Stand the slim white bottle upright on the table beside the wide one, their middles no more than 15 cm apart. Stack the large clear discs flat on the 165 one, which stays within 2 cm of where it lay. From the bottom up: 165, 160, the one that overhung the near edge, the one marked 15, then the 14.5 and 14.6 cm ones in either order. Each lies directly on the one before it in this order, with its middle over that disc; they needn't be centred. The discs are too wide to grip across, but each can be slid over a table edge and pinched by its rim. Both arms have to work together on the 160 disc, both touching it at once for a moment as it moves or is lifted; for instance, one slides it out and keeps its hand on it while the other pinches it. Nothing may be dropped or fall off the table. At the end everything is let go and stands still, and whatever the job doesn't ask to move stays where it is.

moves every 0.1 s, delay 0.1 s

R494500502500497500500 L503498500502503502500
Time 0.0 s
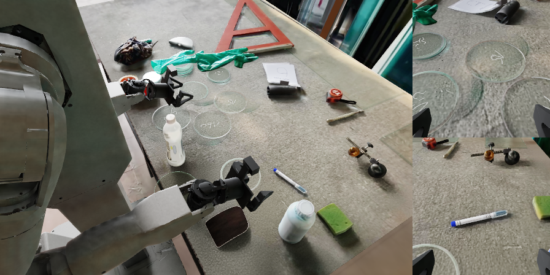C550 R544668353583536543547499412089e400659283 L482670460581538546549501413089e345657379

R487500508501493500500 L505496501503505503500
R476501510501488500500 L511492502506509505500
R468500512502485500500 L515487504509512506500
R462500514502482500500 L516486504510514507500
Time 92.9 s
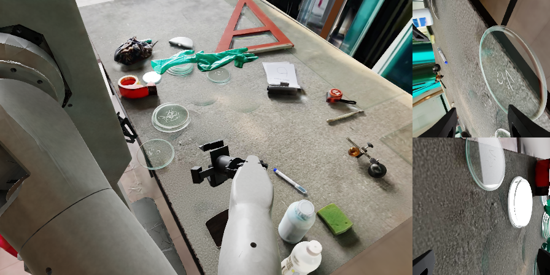C550 R498673376443557559482421559089e510609242 L435682404581546465462588529043e337589490

L489502502494496495500
L491502501495496496495
L492502500495496497495e493504495
L492501500495497497500e493504495
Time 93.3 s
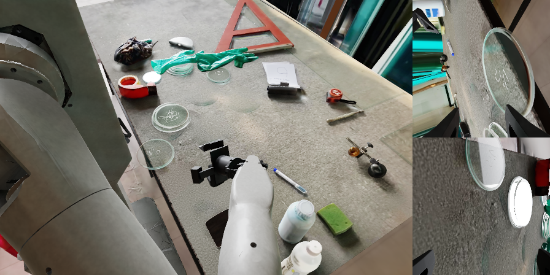C550 R498673376443557559482421559089e510609242 L429683405586538467466592518037e336589489

L494500498496498497500
L491503497496498498500
L493501497495497498500
L497501499497498498500
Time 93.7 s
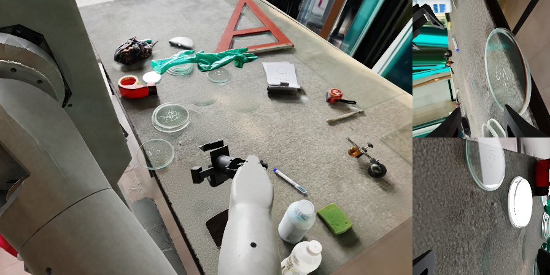C550 R498673376443557559482421559089e510609242 L428682405589532468470595512037e334590488

L499501498
hold
hold
hold
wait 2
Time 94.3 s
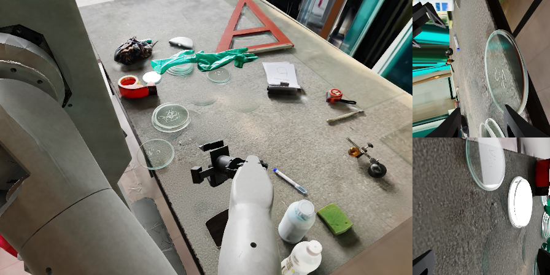C550 R498673376443557559482421559089e510609242 L427683404589532468470595511037e334591487

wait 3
L501506500499500497500
L501512499497500494500
L501524497496500489500
L500530495494500486500
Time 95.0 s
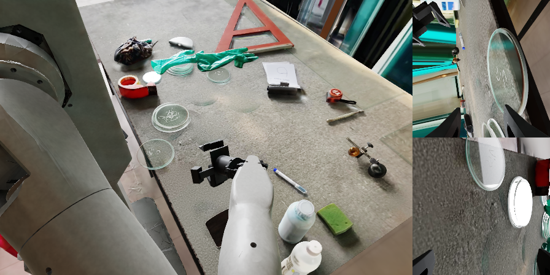C550 R498673376443557559482421559089e510609242 L427685405592524467478597509037e335596486

L504535493494500487500
L507531491494500488500
L508519493496500491500
L511511493498500496493e497520485
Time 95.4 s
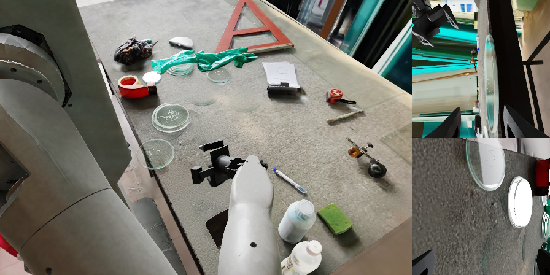C550 R498673376443557559482421559089e510609242 L429696403594504466496600502037e337611480

L513504493499500499493e494512488
L510504494
L504504493
L505501493
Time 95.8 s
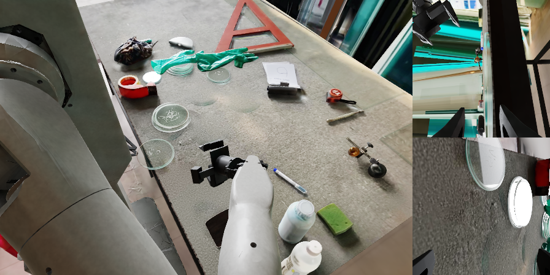C550 R498673376443557559482421559089e510609242 L434698402594500467500600501030e337617476

L506501496
L507500496e495505493
L508499496e494506492
L506500495
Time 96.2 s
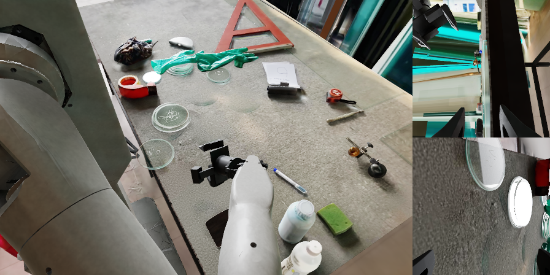C550 R498673376443557559482421559089e510609242 L437698401594500467500600501030e337619474

L501502493
L500500495499501500470
L500500498499501500470
L499500499500501500484
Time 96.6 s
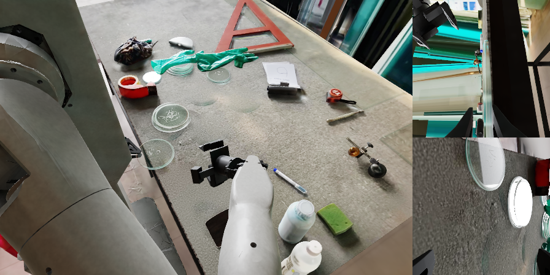C550 R498673376443557559482421559089e510609242 L439698400594501467499600500011e336620473

L500499499500500500495
L500498499500500500495
L500499499500500500495
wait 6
L500489500
L500478500
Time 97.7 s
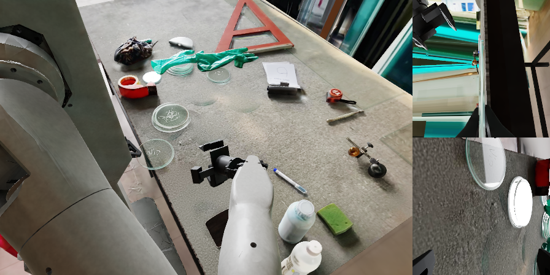C550 R498673376443557559482421559089e510609242 L439699399594502467498600500005e336619473

L500461502
L499454507
L501465521500500502495
L504481533500500505495e493467515
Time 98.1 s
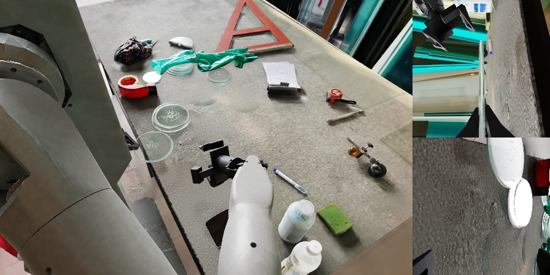C550 R498673376443557559482421559089e510609242 L439684399594501466499600499005e334611478

L508492541501499506495e495470513
L507494540501498506495
L503497534499499507495
L506498537500500506495
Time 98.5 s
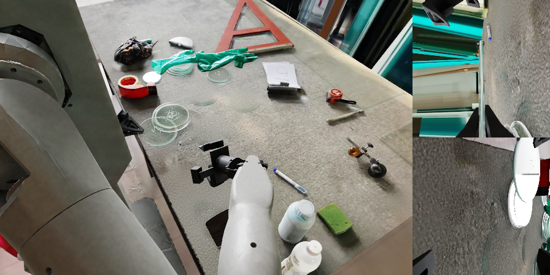C550 R498673376443557559482421559089e510609242 L442680413594508468491600499005e333600483

L507497527501500503495
L509495529501499503495
L508497533500499505495
L508496538500499506495
